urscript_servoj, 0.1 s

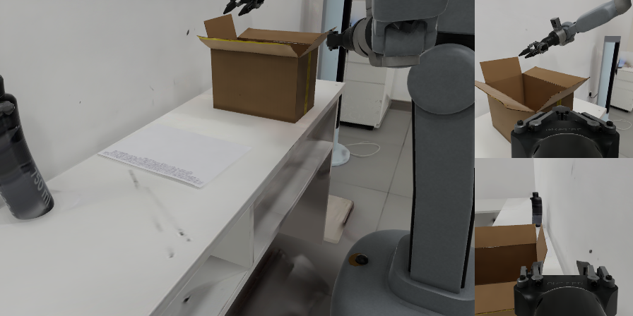R joints 11 50 -74 52 75 15 -63, 625 -118 465, 16 92 -36, 99 -17 0, 58. L joints 151 6 -38 -135 -30 -31 -28, 259 82 444, 63 -74 -25, -76 -65 0, 0. Camera -9 1011 642, 43 -77 -47, -88 -48 -2
servoj([0.1986, 0.8811, -1.2931, 0.9025, 1.3054, 0.2563, -1.0964]) # right
rq_move(111) # right
servoj([2.6427, 0.1050, -0.6577, -2.3539, -0.5208, -0.5350, -0.4964]) # left
rq_move(255) # left

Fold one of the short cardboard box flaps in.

servoj([0.1984, 0.8811, -1.2921, 0.9025, 1.3054, 0.2563, -1.0964]) # right
rq_move(214) # right
servoj([2.7803, 0.3065, -0.7812, -2.3334, -0.5577, -0.5697, -0.6676]) # left
